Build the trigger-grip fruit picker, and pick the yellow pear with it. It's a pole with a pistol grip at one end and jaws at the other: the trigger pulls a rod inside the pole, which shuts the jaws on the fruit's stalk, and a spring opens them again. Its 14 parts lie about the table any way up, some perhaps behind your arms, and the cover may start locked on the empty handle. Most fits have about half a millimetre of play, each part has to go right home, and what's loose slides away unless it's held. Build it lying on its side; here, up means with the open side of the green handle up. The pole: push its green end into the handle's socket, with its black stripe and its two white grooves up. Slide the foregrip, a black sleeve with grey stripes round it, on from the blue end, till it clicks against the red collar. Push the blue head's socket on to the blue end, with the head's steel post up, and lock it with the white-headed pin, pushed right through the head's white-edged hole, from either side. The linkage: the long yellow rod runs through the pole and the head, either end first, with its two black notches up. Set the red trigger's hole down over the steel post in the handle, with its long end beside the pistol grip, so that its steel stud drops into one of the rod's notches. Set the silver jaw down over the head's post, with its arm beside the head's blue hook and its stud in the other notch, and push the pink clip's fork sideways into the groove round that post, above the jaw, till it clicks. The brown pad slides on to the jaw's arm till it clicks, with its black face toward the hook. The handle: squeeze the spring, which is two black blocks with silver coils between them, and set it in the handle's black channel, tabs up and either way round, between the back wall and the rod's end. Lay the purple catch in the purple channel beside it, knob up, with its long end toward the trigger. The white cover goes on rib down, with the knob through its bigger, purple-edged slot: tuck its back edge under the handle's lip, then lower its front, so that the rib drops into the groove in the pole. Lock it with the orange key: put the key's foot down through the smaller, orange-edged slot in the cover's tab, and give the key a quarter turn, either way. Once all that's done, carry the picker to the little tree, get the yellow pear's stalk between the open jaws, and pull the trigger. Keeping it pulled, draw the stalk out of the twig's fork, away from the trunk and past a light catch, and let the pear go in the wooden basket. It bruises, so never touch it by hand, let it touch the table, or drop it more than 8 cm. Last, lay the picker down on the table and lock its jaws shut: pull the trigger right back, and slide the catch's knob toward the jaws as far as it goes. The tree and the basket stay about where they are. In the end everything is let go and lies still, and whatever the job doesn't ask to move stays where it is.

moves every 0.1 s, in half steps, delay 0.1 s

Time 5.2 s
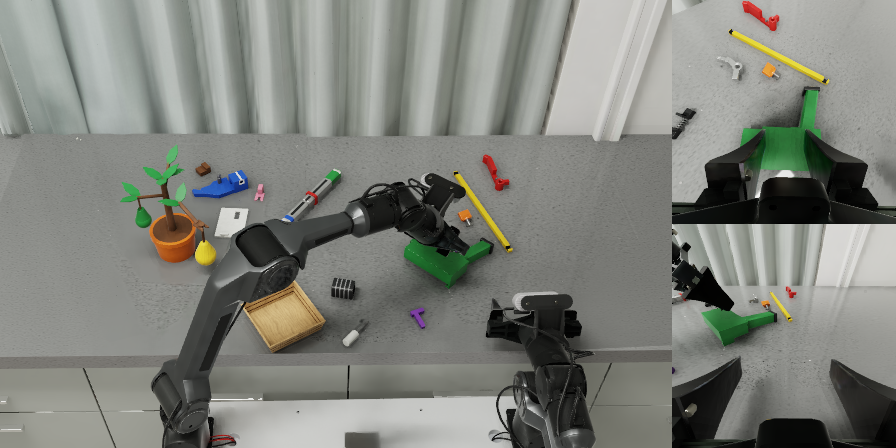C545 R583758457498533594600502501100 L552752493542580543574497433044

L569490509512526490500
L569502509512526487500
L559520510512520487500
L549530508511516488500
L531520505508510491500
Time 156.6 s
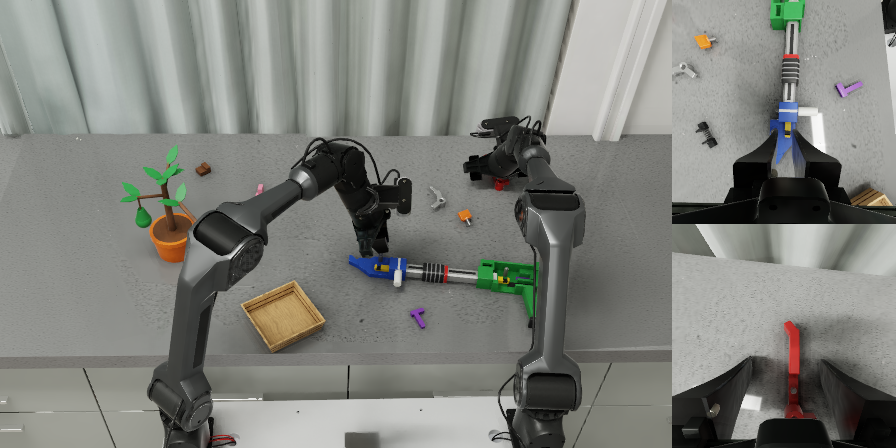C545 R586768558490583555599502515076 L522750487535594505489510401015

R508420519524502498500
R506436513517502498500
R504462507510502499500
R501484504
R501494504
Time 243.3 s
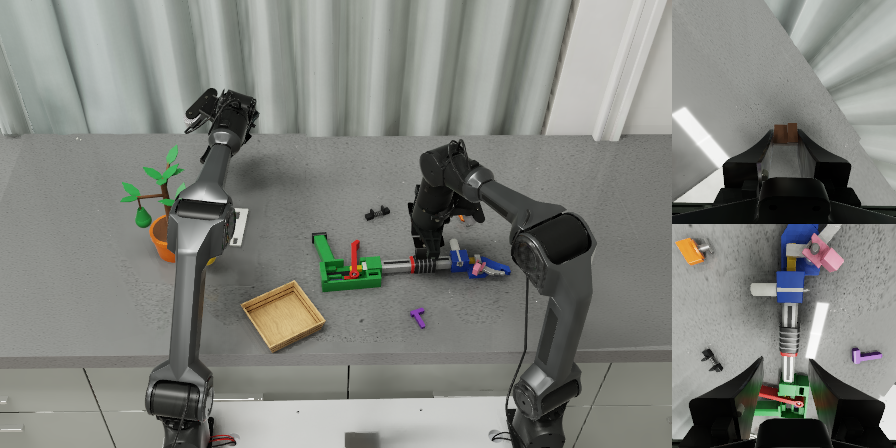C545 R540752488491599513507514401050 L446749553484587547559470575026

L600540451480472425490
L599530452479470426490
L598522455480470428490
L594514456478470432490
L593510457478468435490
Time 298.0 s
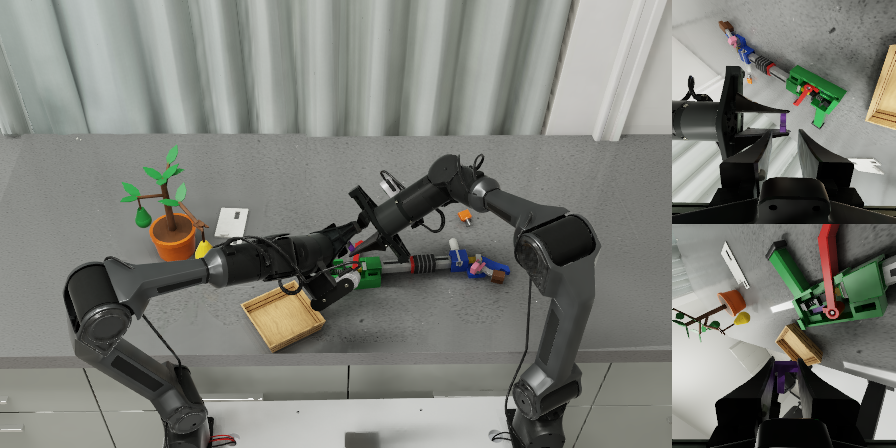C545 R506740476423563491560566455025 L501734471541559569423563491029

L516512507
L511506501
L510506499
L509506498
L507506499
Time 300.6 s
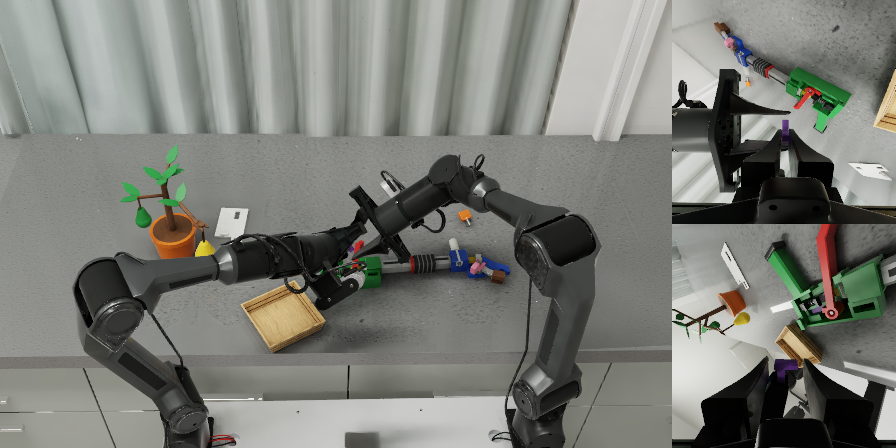C545 R506740476423563491559566454038 L503736473541560568422562492007

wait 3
R506490500
R511480501
R517468501
R521460503
R521464503
R517472501
R527484503500504494500
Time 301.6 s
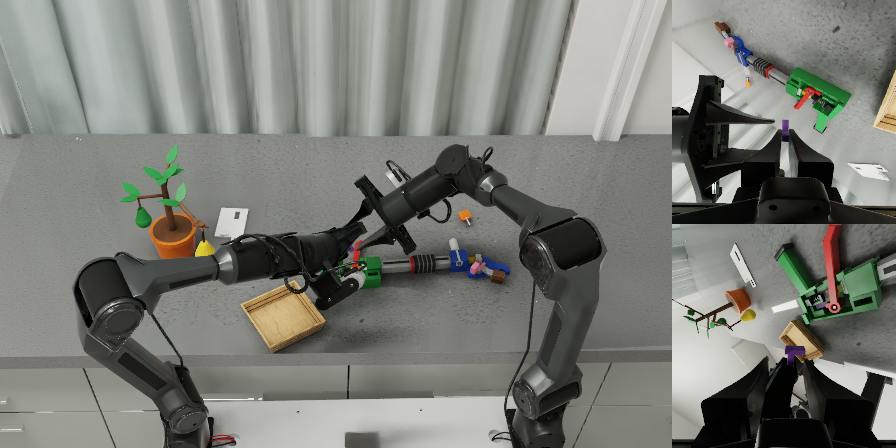C545 R508733476423563492559567455038 L503736473541560568422563491007

R539490506505510490500
R550526512515516474500
R555564518523522459500
R560590530535526449500
R561596540545524445500
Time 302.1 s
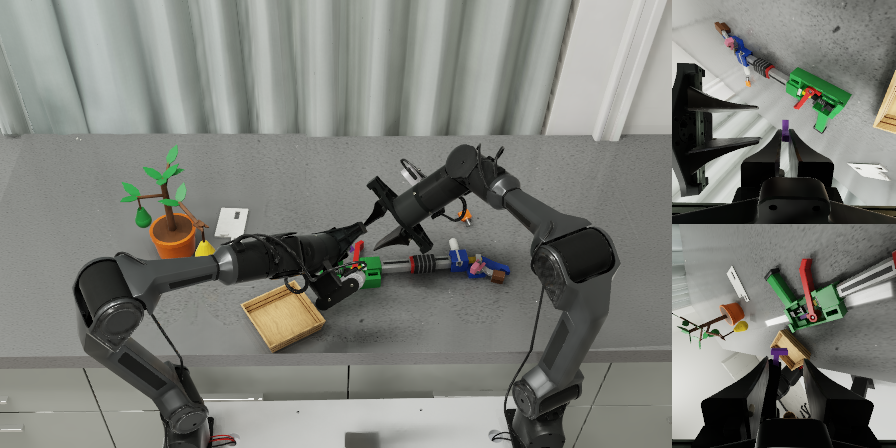C545 R516736476432574503565562457038 L503736472541560568422563491007

R553574537558510450500 L501476502
R546552532566496457500 L504454505503498497494
R533532514565476462500 L500432506502496499494
R524522500562462465500 L493420504497494500494
R517518486555450466500 L485436505483486496494
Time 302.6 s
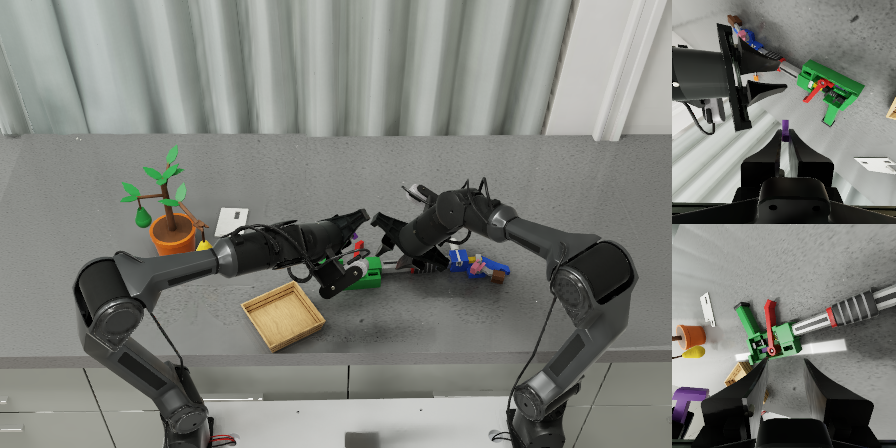C545 R525749477456584530583551479038 L505727474542558570424564492007

R512516477551442464500 L480458507472480489494
R511516470545436464500 L477492510459468483494
R513516465541432465500 L479516513448462479494
R514518464538430465500 L483534514441454474494
R516522463537430463500 L486540512436448468494
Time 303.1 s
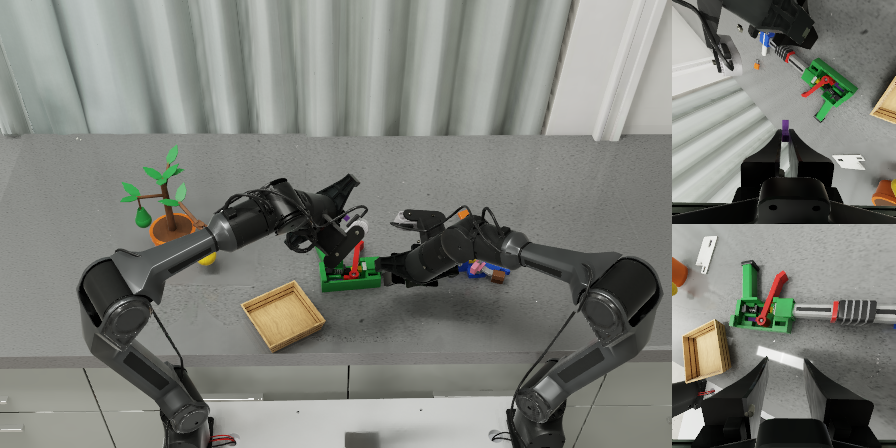C545 R528753466459585533590533527038 L501720476536569564436567463007

R517524464534432463500 L491540511436446465494
R518526466531432463500 L494538508435444464494
R515524477528440468500 L498532507435446461494
R510522487526446472500 L502530506435446461494
R495518510521464479500 L508526503436450463494
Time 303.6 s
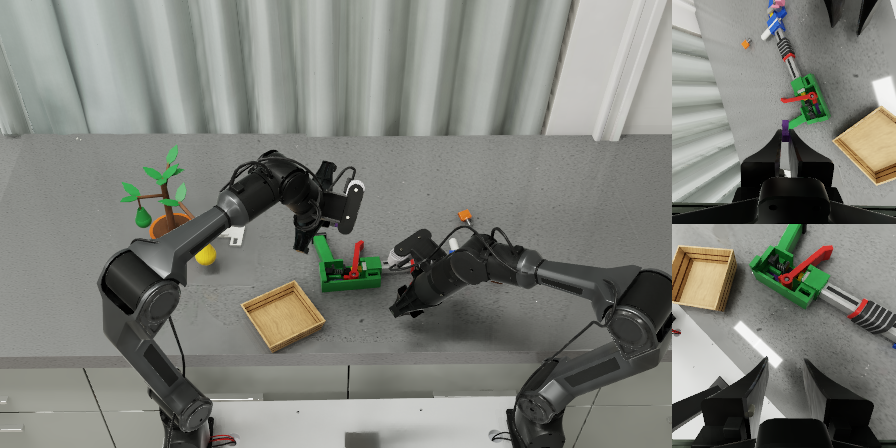C545 R532756455461588529572510568038 L497726479531584545475553419007

R482514528517476486500 L511526504439454466494
R483512533512488490500 L513530502443462470494
R486508530510492494500 L514532498445468473494
R488506526510496497500 L513548494453480485494
R489506528510496497500 L514564488458490494494
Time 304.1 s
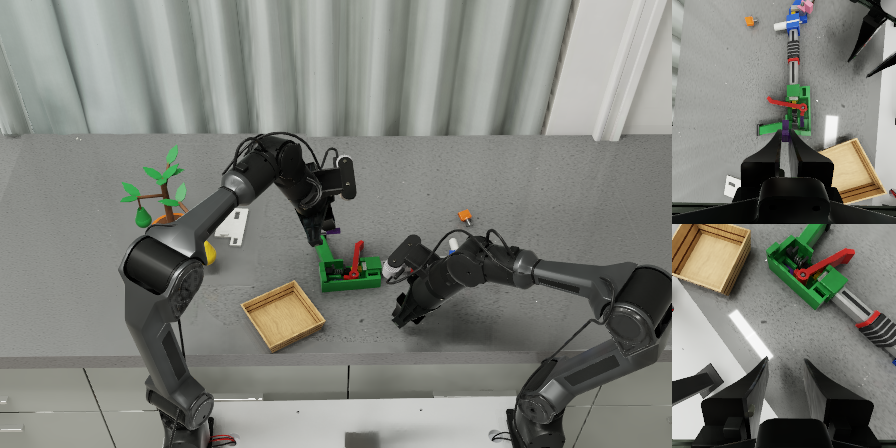C545 R531757454463589527563503578038 L497733483535591524509522403007

R488506526510498497500 L513574484465500499494
R491506526510498497500 L510578481469504500494
R493502522509498498500 L507574478476504500494
R496500514 L507568478482504497494
R498500507 L510554481486502493494
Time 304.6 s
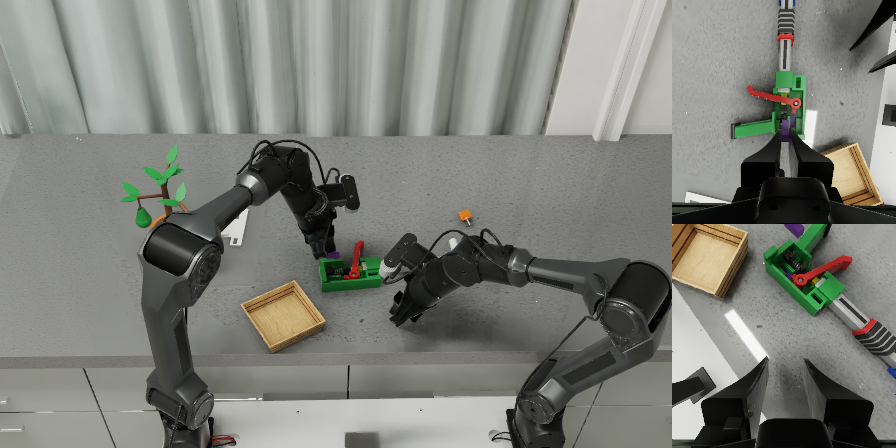C545 R530758457464588530562499579038 L497748483530595509511506401007

L511544482489502491494
L510526484491500492494
L508512482492500491494
L508502482492500491494
L507502481491500492494
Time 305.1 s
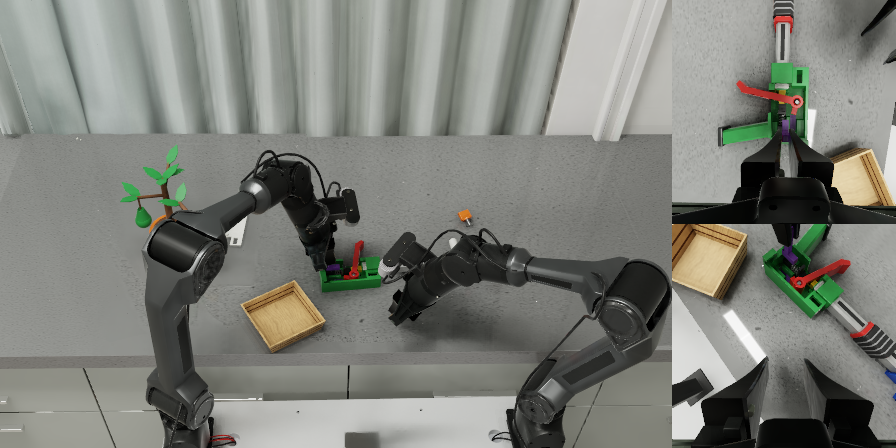C545 R530758458464588531562498579038 L497755483529595508510505401007

L509500479491500492494
L509500479491500492494
L507500484492500494494
L504498486493500495494
L502498490
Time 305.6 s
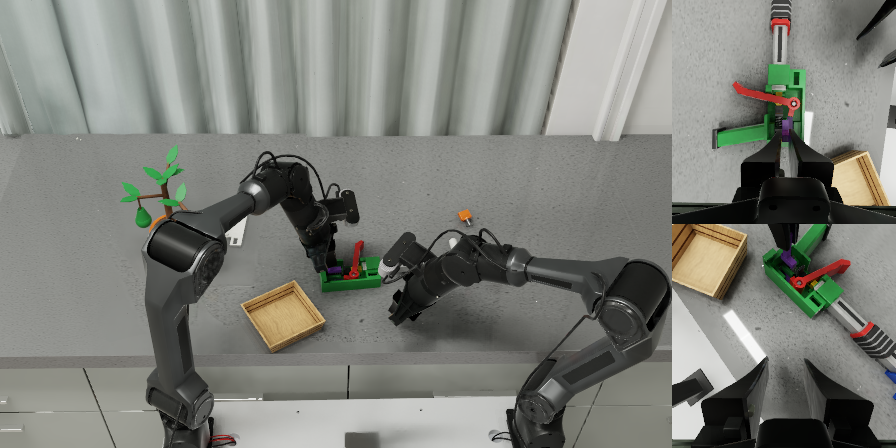C545 R530758458464588531562498579038 L498756482532595505511502401007

L500496494
L499496496
L500496497
hold
hold
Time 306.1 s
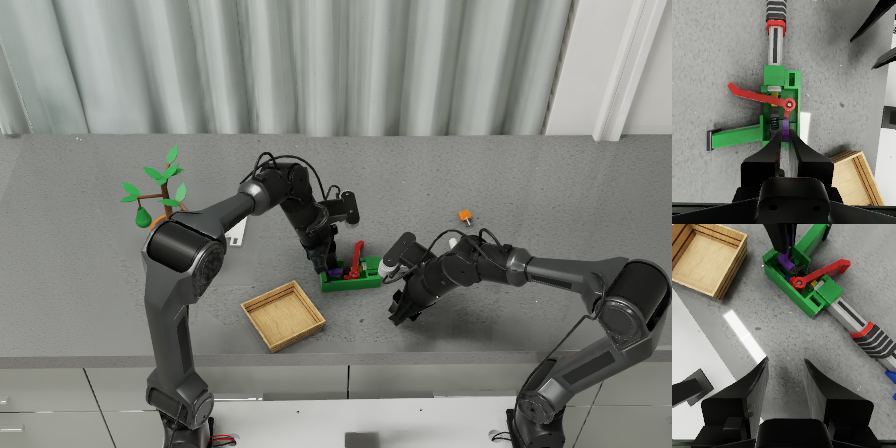C545 R530758458464588531562498579038 L498755480533594503511500401007

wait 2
L498506501
L496512501502498496494
L496514501
L498514504
L504512507
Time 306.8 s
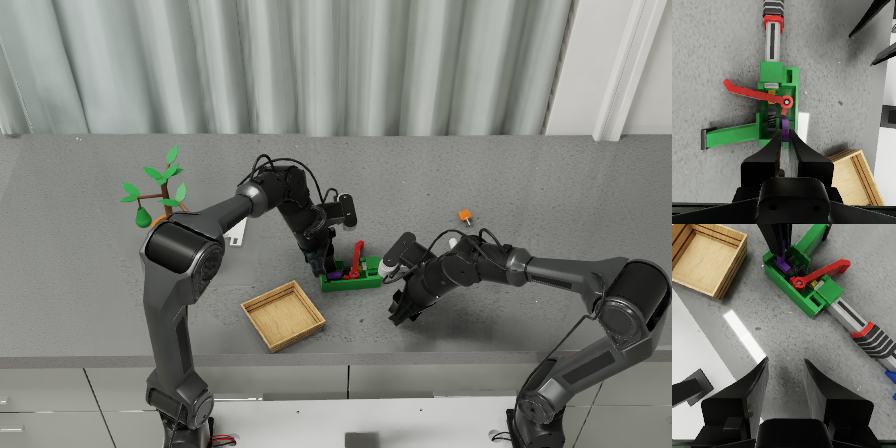C545 R530758458464588531562498579038 L498757480533594503511499401007

L507512505
L507514505
L507514505
L507516505
L504518505
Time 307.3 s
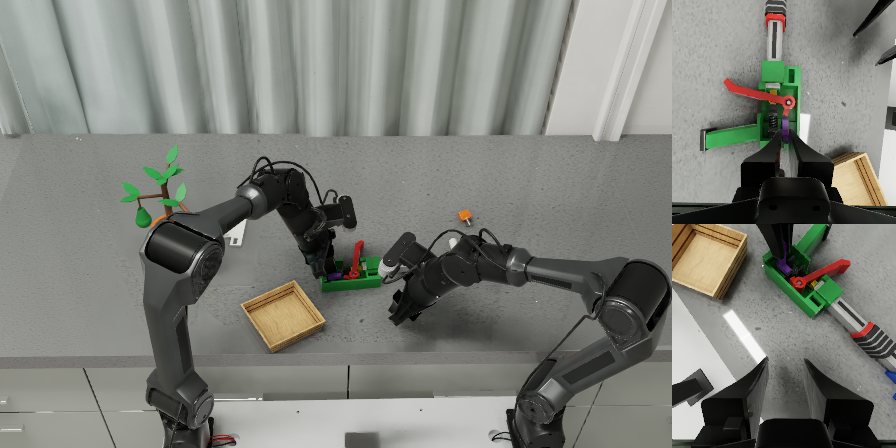C545 R530758458464588531562498579038 L498758480534594504512500401007

L504520505
L504522505
L503522503
L503520503
L501518502
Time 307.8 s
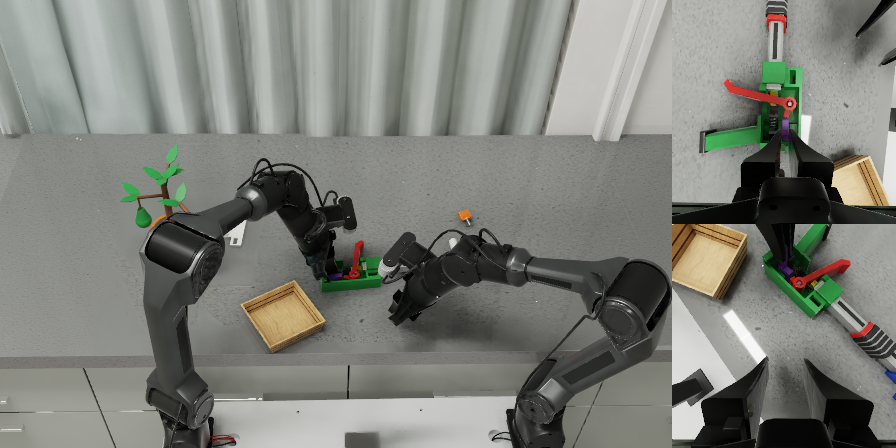C545 R530758458464588531562498579038 L498759480535593505512501401007

L500516503
L500516503
L500516503
L501514502
L501508502
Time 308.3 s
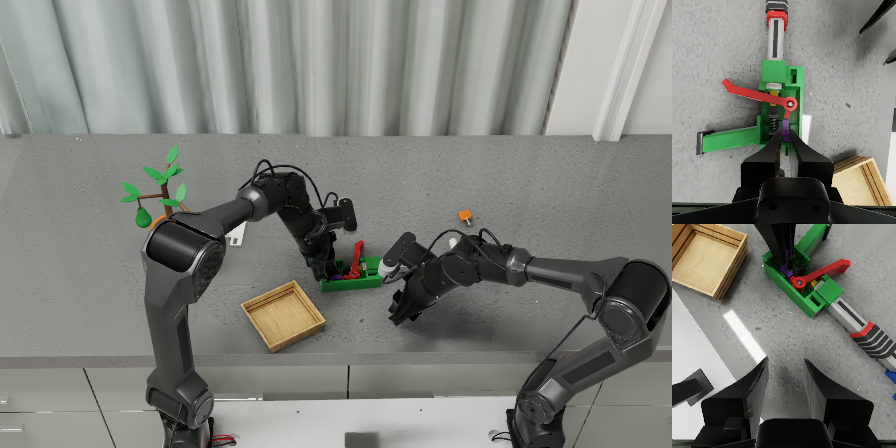C545 R530758458464588531562498579038 L498760480535594504512500401007

hold
hold
L500502500500500500521
L498500501500500500521
L500500500500500500514
L499496498
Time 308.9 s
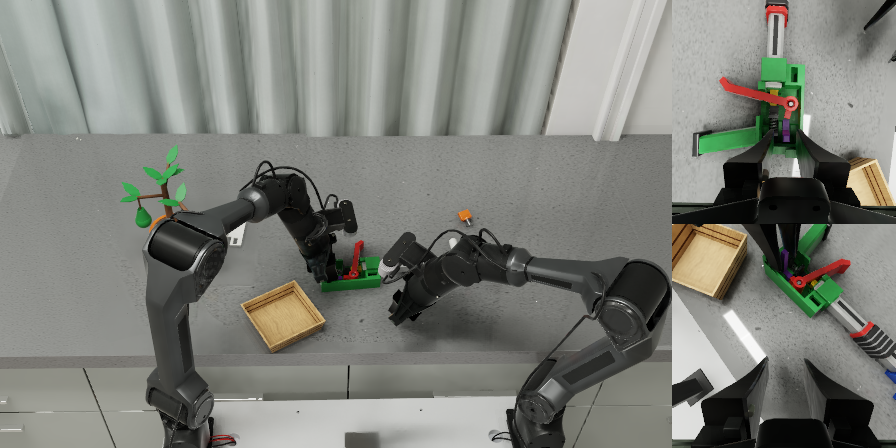C545 R530758458464588531562498579038 L498761481534594504512500401025

R515494503 L496472498
R531488508499502498500 L493450498
R549478505 L500430500504500505500
R558472500497500497500 L508416503505500509500
R556472494 L518448506503500516500
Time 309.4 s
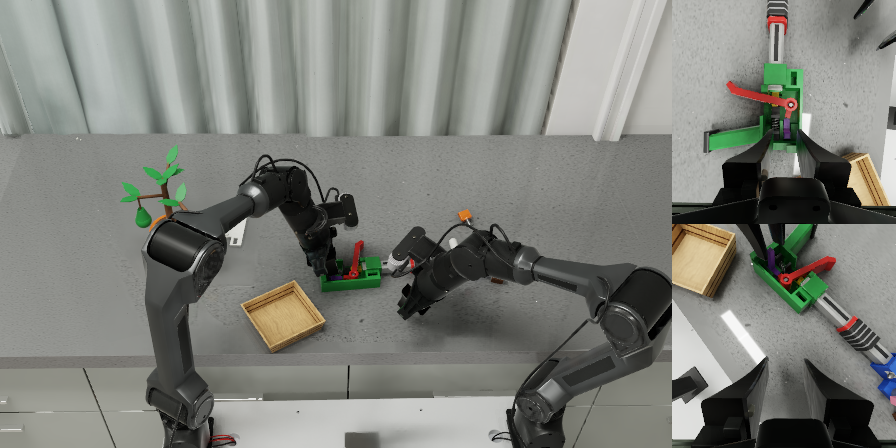C545 R535756460465588532563497577038 L499756481533594505511501401026

R550474491 L524486506500500521500
R539476490 L522520505495500522500
R529480488 L517532504495498522500
R515486490 L505516503496498514500
R503492492 L498500501499498508500
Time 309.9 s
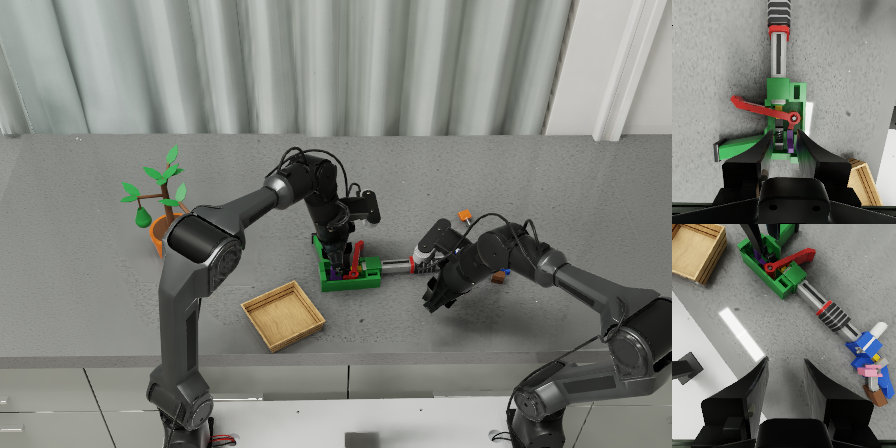C545 R545752459466589532563496577038 L504756483521598504509502400026

R496494493 L494488500
R495494494 L494484500
R495496494 L493484498
R495496494 L493486498
R496496495 L494488500
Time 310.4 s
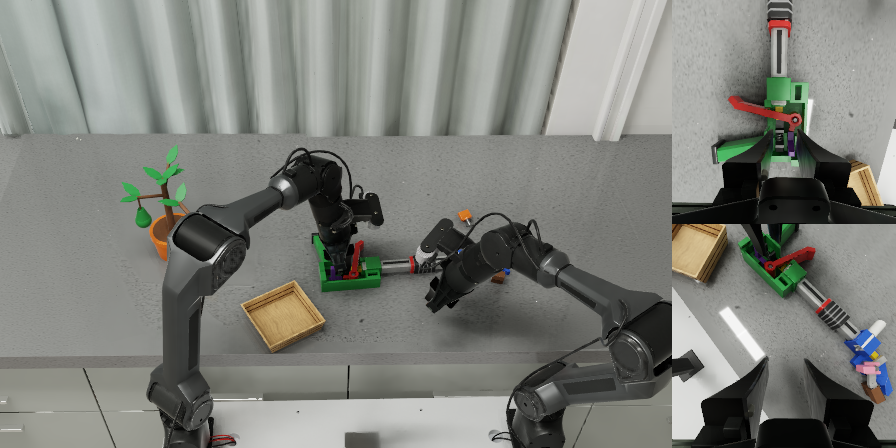C545 R545752459466589531563497578038 L504757483518598503510501400026

R497496497 L497490500
L499490498
L499492498
L500496500
hold
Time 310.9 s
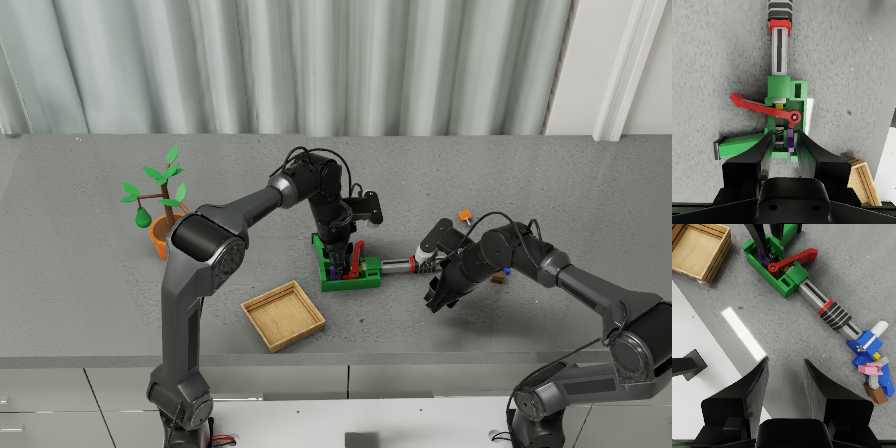C545 R545751458465589530562498578038 L503756483518598504510502401026

hold
hold
L500500500502500499540
L500500500502500499540
L500500500500500500537
L500502500500500500518
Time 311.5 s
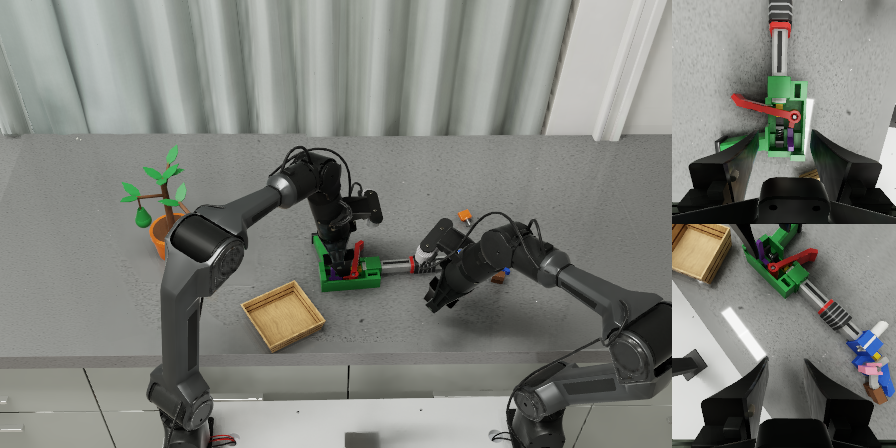C545 R545751458465589530562498578038 L503755483518598504510502401065

L500504500500500500506
hold
hold
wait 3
L503516500497500500500
L504532502494500502500
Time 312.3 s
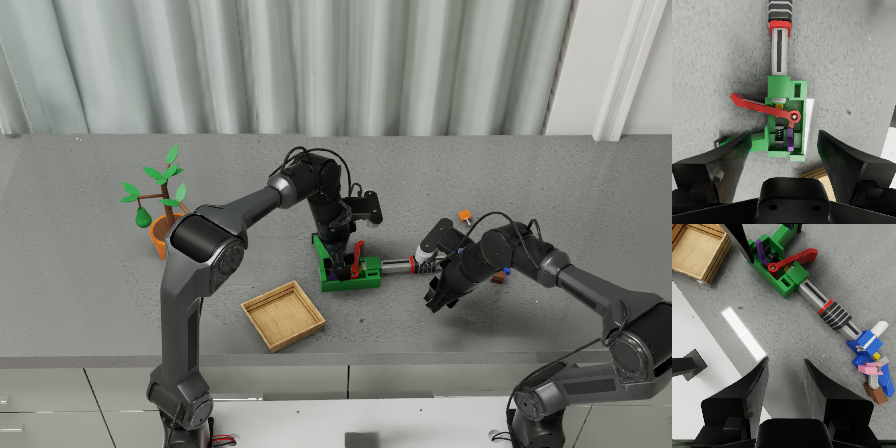C545 R545751458465589530562498578038 L503756483518598504510502401077

L504546502495500504500
L506556500
L506550500
L506540500
L506524500
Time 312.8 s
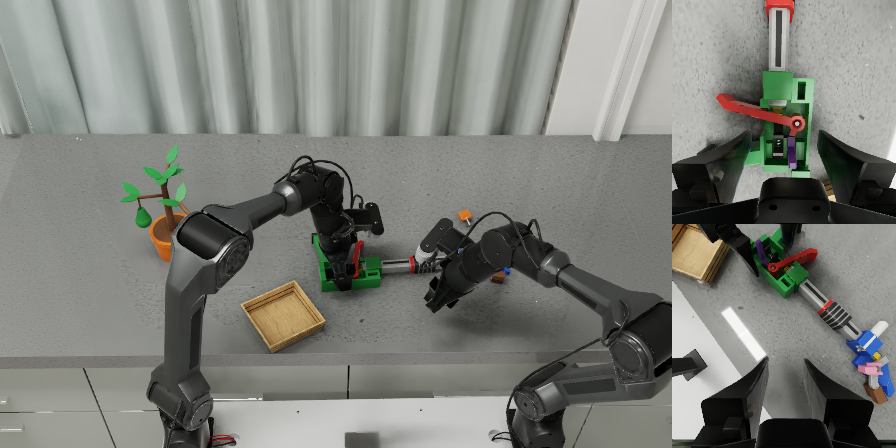C545 R545751458465589530562498578038 L504764483517599503511501401077

L504512499
L502506499
L502506499
L502506499
L502506499
L502504499
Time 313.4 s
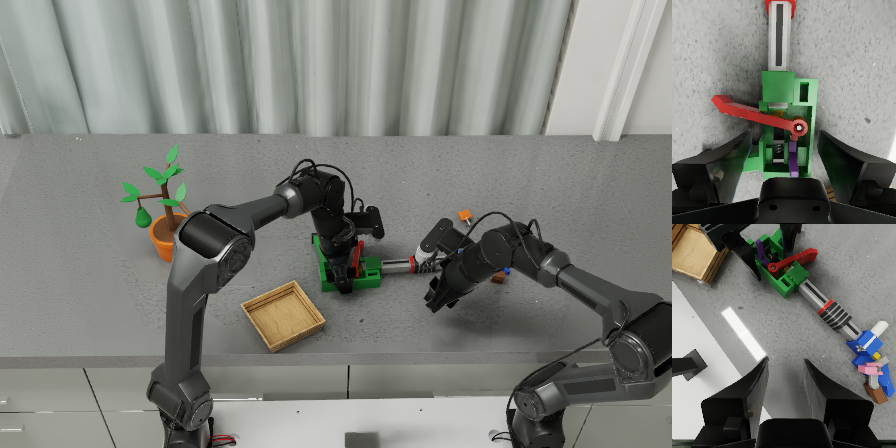C545 R545751458465589530562498578038 L504765483516599503511501401077

hold
hold
hold
hold
L500500500499500498460
L500500500499500498460
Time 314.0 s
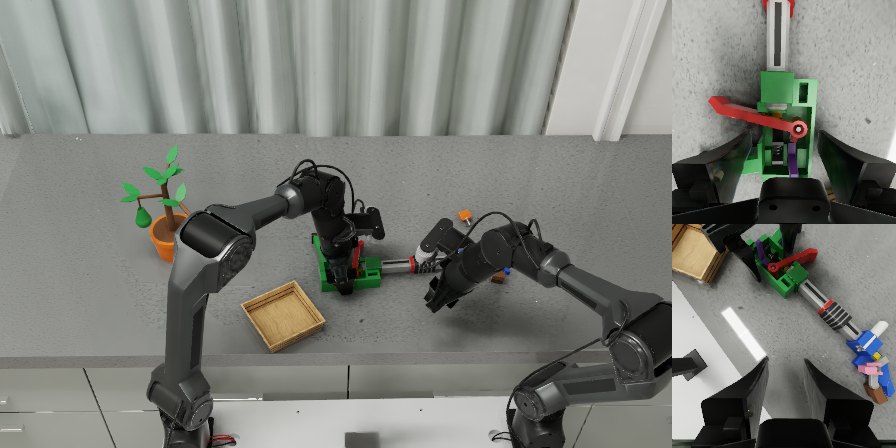C545 R545751458465589530562498578038 L504766483517599502510500401070

L500500500500500500460
L497500500500500500460
L497500500500500500460
L498500501500500500460
hold
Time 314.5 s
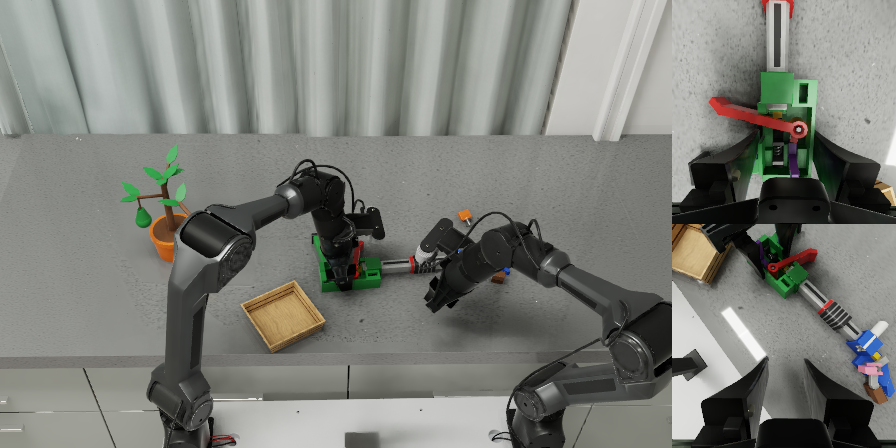C545 R545751458465589530562498578038 L505766483517599502510500401058

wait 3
L504500499
L511500498
L510500499
L508500501
L507500499
L507500499
L507500499
L507500499
L507500499
L507500499
L504500499
hold
hold
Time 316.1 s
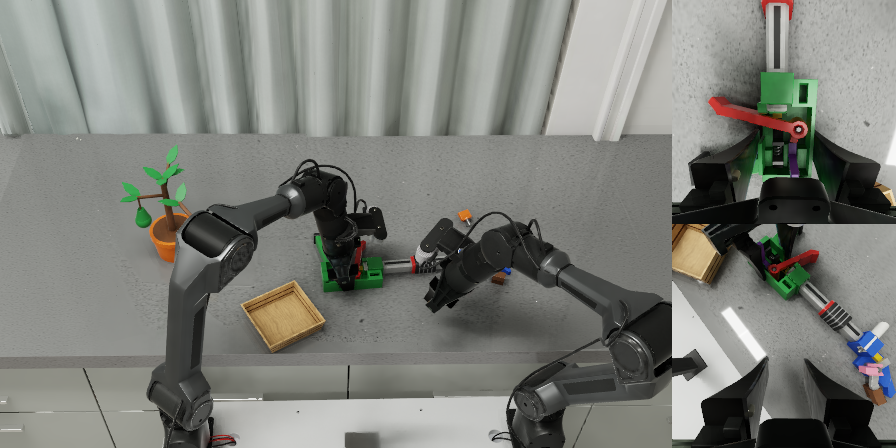C545 R545751458465589530562498578038 L505766483517599502510500400058

hold
L500500500500500500519
L500500500500500500519
L500500500500500500515
L497496503
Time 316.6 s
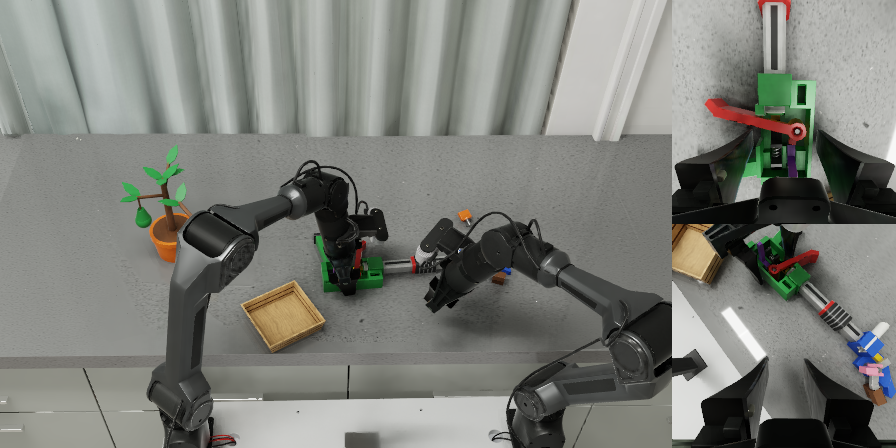C545 R545751458465589530562498578038 L506766482517599501509500400074

L494474505503498497500
L490452506505498496500
L477424522509484492500
L464404538511472491500
L443406565512452490500
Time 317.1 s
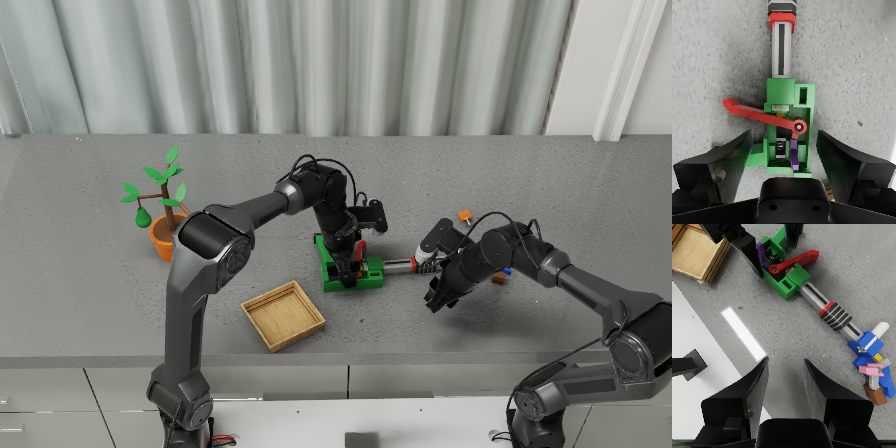C545 R545751458465589530562498578038 L506760484519598505513502401075

L425414585512438490500
L403438599509424492500
L388456606505416493500
L377472606503414495500
L372484602500414494500
